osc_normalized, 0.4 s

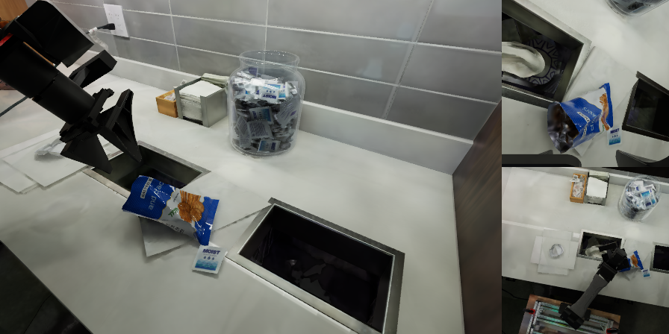R 324 -187 149, 49 -26 -83, 37 -80 47, 74. Camera 165 -571 410, 66 44 -60, 57 -82 3

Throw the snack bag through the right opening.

[-0.002, 0.004, -0.001, 0.003, -0.004, -0.002, -1.00]
